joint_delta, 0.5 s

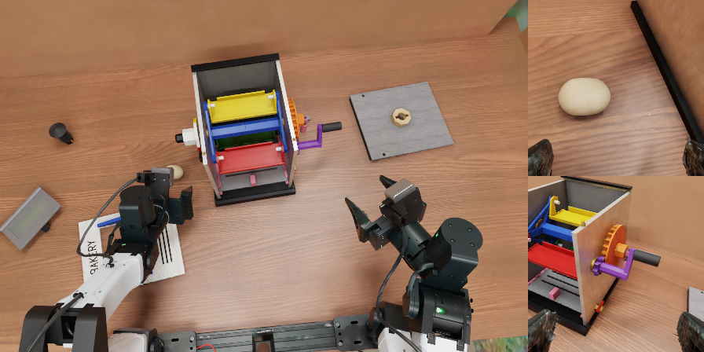R joints -18 30 32 -23 -42 -18, 246 -210 271, 87 41 -28, 45 -89 6, 69. L joints -6 84 25 19 8 -1, 351 186 75, 74 -23 -63, -21 -97 10, 78. Camera 54 -9 947, 34 -2 -94, -9 -100 -1

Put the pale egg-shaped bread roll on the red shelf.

R500500500500500500501 L503542507531437516501
